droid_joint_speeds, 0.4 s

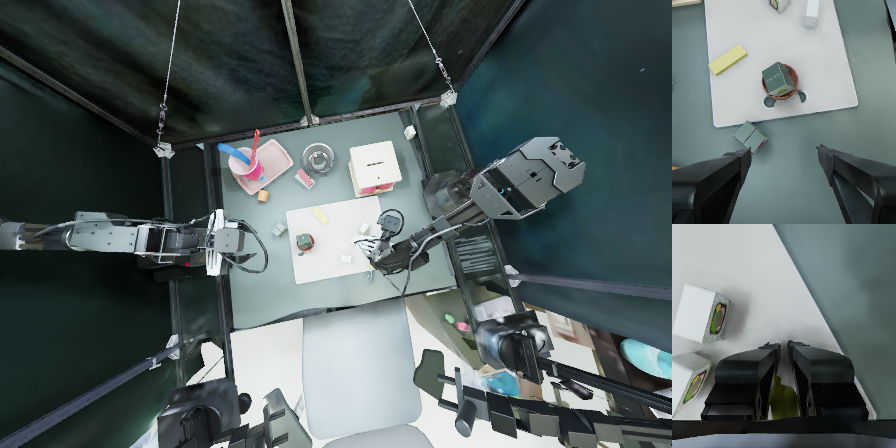R joints 25 20 19 -13 70 153, -104 -155 17, 32 -21 -93, -51 -86 2, 4. L joints -13 -41 49 2 52 -4, -43 224 185, -8 -50 -86, -98 17 0, 53. Camera -122 3 715, 16 -3 -99, -20 -98 0

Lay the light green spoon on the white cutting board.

[0.10, -0.45, 0.31, 0.10, -0.13, -0.15, 0.24, 0.00, 0.00, 0.00, 0.00, 0.00, 0.00, 0.14]
